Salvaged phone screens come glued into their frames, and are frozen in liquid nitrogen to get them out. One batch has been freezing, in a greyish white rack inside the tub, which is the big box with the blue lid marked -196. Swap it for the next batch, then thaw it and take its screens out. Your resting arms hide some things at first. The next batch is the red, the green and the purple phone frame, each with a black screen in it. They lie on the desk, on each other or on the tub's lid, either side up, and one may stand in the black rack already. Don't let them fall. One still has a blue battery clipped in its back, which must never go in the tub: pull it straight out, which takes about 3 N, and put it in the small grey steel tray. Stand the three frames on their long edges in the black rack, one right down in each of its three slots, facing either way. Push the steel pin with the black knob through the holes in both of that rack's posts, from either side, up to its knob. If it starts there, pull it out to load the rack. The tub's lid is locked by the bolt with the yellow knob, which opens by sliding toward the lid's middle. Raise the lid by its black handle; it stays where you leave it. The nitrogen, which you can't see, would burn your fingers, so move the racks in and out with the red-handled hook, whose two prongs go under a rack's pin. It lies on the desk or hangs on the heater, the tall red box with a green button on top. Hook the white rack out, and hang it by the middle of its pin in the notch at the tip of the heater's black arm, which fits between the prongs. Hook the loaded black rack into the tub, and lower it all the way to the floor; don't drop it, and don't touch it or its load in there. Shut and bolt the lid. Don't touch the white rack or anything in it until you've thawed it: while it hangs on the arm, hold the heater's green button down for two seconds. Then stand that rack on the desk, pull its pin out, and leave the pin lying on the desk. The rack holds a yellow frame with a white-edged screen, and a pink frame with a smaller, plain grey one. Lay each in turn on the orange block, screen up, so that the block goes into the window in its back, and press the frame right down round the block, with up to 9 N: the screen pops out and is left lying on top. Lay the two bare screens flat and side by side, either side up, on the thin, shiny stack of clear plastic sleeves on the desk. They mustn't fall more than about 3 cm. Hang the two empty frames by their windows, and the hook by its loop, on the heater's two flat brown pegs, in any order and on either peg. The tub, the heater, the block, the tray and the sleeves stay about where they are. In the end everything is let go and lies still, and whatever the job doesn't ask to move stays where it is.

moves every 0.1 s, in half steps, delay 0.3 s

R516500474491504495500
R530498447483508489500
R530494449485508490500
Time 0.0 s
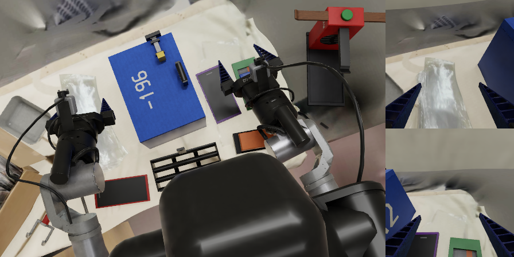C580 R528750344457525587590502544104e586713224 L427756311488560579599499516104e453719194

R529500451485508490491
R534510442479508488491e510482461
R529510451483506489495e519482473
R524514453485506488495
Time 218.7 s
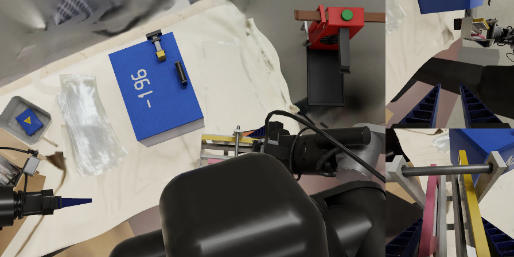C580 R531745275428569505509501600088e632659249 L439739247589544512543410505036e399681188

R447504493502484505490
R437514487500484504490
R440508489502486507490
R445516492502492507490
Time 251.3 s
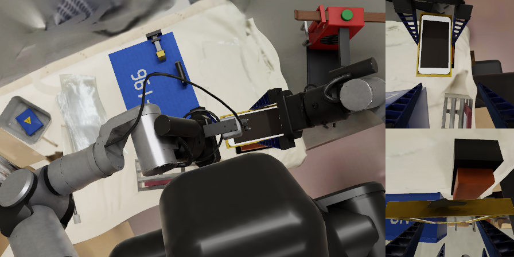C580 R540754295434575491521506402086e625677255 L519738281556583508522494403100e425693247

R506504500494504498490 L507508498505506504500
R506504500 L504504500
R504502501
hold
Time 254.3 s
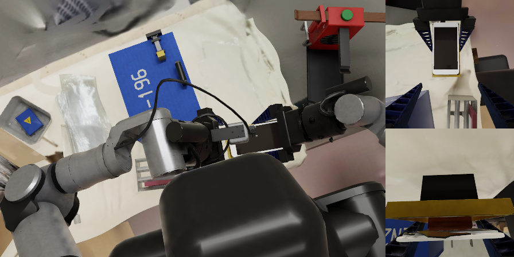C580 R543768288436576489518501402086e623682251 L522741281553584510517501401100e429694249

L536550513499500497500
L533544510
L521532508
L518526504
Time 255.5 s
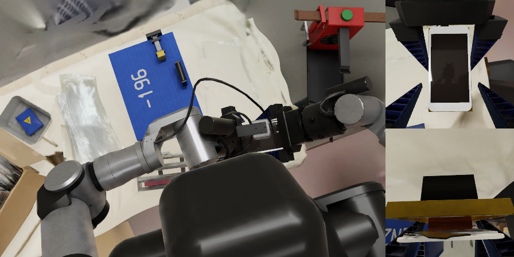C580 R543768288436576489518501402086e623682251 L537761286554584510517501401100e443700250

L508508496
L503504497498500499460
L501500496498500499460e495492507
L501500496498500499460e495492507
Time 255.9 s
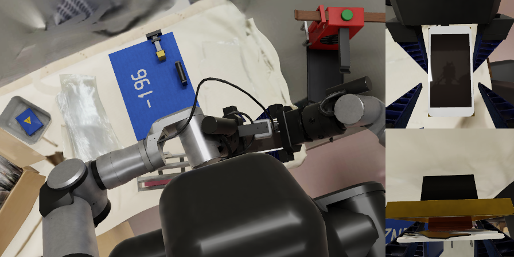C580 R543768288436576489518501402086e623682251 L538763287554584510517501401100e444699251

L501498496498500499460
L501498496498500499460
L501500496498500499460
L501500496
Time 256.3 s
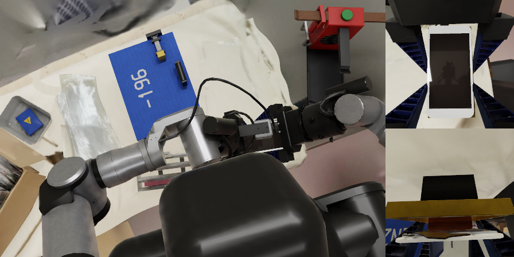C580 R543768288436576489518501402086e623682251 L538763287554584510516501401078e444699252

L501500496
L502500494
L502500494
L501498496
L501500496
L501500496
L501498496
L501498496
L501500496
L501500496
L501500496
L501498496
L501498496
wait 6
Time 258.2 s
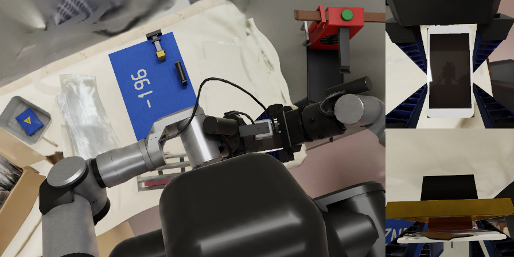C580 R543768288436576489518501402086e623682251 L538763286554584509516501401078e443698252

L490488498
L480476497
R498480499 L460458494
R498460499 L444444490
R497440509502500494490 L435438491
R494432517503502491490 L438438490
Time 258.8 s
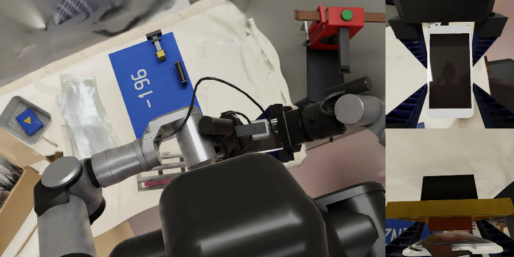C580 R543767288436576489518501402086e624681251 L535760285554584509517500401078e440697252

R491450531507502486490 L442446485501498498490
R494478545508502479490 L448454474500496500490
R492486546508502477490 L451456476500494500490
R492486544508502477490 L448462479501492498490
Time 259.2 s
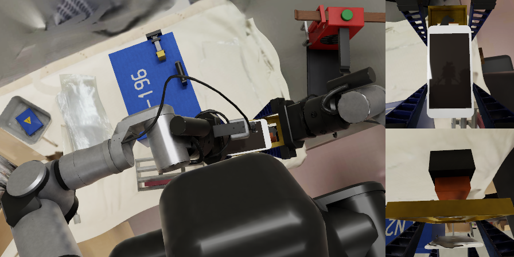C580 R542756290441580490516500401086e627673254 L521748283554584510517500401078e427692250

R490486543508502477490 L441470480500490500490
R492488544508502479490 L442474478500490500490
R490486543506502479490 L440480484500488500490
R490488543506504479490 L435488486498484499490
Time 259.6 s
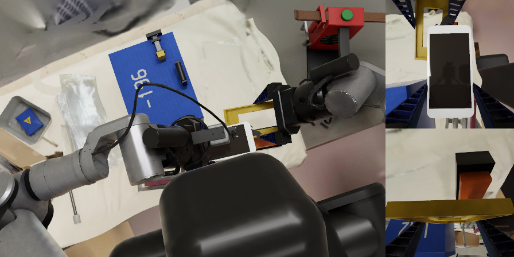C580 R542754300455589496514503401086e625670263 L510740279553584512523500403078e416687244

R490488545508504479490e465522543 L433490486498482499490e455486437
R497490544506504477490 L433490486500484500490e459484433
R496488545508502479490 L433492486500484500490
R498488546508502479490 L432492488500484500490
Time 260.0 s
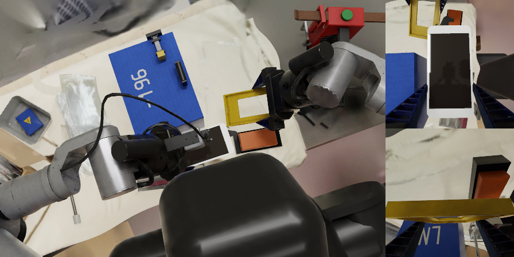C580 R541752309471596502511505401086e619672273 L496736276551584517532500405078e405682234

R500488545506504477490 L432494488499482502490
R502488546506504477490 L429494489499482502490
R503488544506504479490 L432494488498484499490
R507490543506506477490 L430496493498484499490
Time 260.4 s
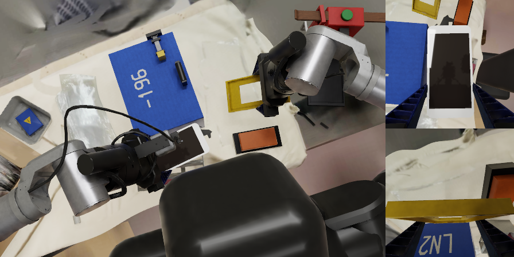C580 R541750318488599507510508401086e611675282 L481734273548585523544500410078e397676220

R507490543508506477490 L427500494500482500490
R508490541506504477490 L427502494499482502490
R512490543506504477490 L429508495497482501490e495448451
R512488543506504477490 L427510501499480502490e498450459
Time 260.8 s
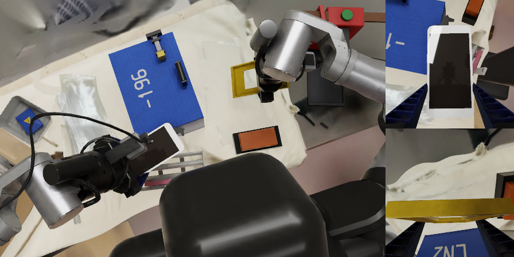C580 R543747327505599512508511401086e601675290 L467733271545585528555499416078e391664207

R514488542506504479490e458472532 L427510501499480502490
R514488542506504479490e458466532 L428514503499482502490
R519488546507506475490 L428518505499482502490
R517490540507506475490 L428518505497482501490
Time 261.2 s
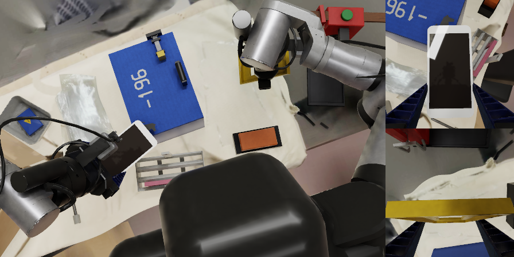C580 R546745336522596516508514401086e591674296 L452734271540585534565499424078e390652198

R520490544507506475490 L433528509497480501490
R525488548508506473490e447472521 L436540512499478502490
R520490537506504479490e457468518 L452536508499482502490
R521486542508504477490 L466546511499484502490
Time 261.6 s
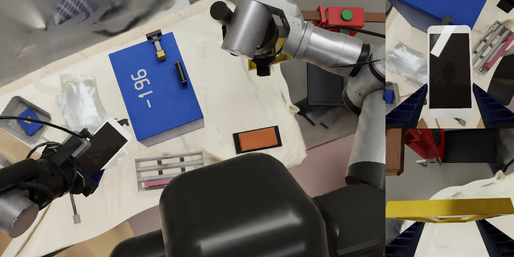C580 R549743345539590519507518402086e582670301 L438737272535586538575499434078e391645195

R526488546508506473490 L472560517501482503490
R522490538506504479490 L479552511499486502490
R522490534505506481490 L491552514499488502490
R525488537506506479490e442488502 L495564519501486503490
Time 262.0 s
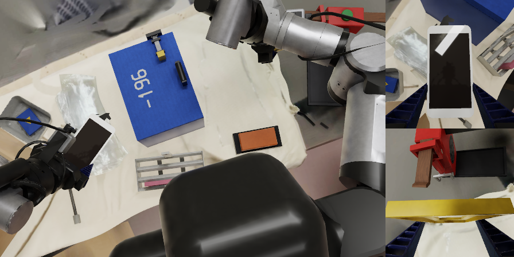C580 R554741354555580522507522403086e571666304 L430746275529586542583499445078e391651194

R521488535506504479490e438490500 L501566515499486502490
R517488528506502485490 L497540509499492502490
R505498508504502495490 L498530510500494500490
L496534511501494503490e516546497
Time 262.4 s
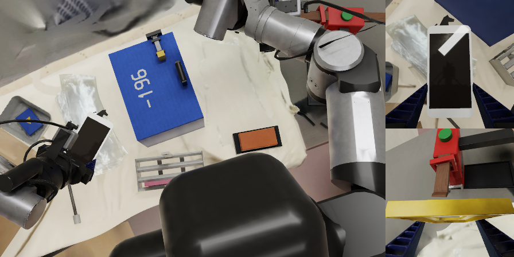C580 R558739361568570523508524403086e561666305 L428758278524586544589499454078e392665194

L497536508501494503490e516544497
L495528507499494502490
Re495486502 L496522505
Re492484504 L498516506501496503490
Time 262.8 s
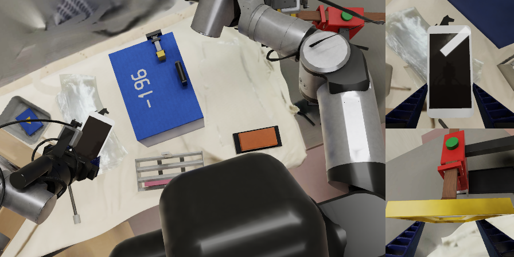C580 R560738363571566524508526404086e556665305 L429765280522587545591499459078e395674194

R504494508 L496516505
R503498503 L497516501
L495516502499498502490
L496512505
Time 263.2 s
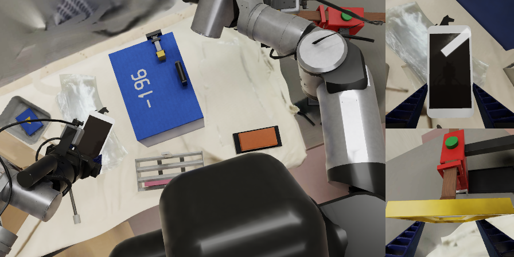C580 R560738363571566524508526404086e556664305 L429769281520587546593499462078e397679194

L496510505
L497506503
Re495490502 L497502503
Re493490502 L497502501
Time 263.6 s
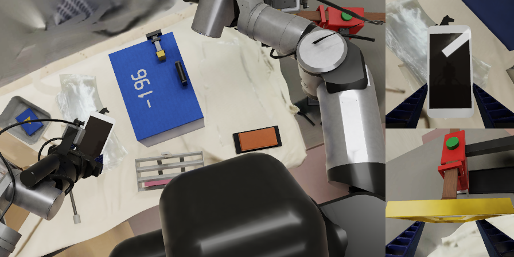C580 R560738363571566524508526404086e556663305 L429772281519587545593498464078e397681195

R501496503 L497502501
L496502500
L496502500
hold
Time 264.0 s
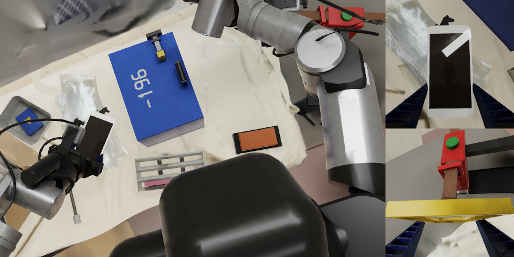C580 R560738363571566524508526404086e556662305 L429772281519587545593498464078e398681195

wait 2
R521500501 L494516500
R542502503 L492528497
R558504498 L493530495
R555504497 L494524498
R537504497 L498516499
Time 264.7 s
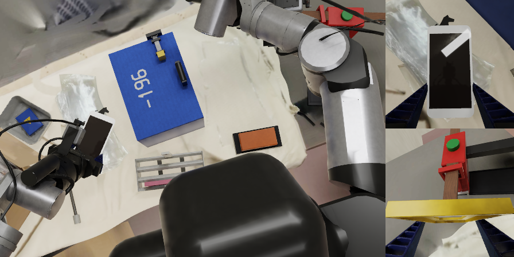C580 R562737363571567524508526404086e558661306 L428774281519587546593499463078e398682195

R529510498 L500512500
R529514498 L499512502
R524510498 L500510500
R509514499e500496500 L499504502
